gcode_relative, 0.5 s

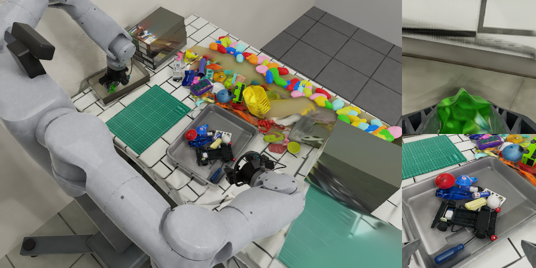R 357 -353 188, 34 72 -60, 90 -43 -1, 78. L 338 327 30, -22 26 -94, -97 -11 19, 36. Camera -79 -604 1050, 41 39 -82, 69 -73 0

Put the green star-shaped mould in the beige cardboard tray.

T2 G91 G1 X0.4 Y0.2 Z-0.1 A0.1 B0.0 C0.2 S69.8
